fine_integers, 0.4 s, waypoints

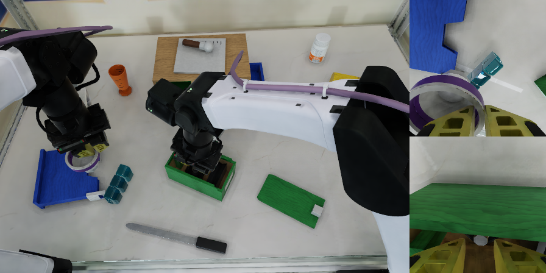R 253 62 45, 6 12 -99, -44 -89 -14, 22. L 246 253 140, 1 0 -100, 42 -91 0, 6. Camera -41 14 619, 54 4 -84, -1 -100 -5
25321,6203,4521,-29295,6820,-391,2192,24627,25320,14048,-30649,-6812,-113,627

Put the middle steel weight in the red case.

25252,6179,3550,-29273,6936,-378,2094,24627,25320,14048,-30649,-6812,-113,0
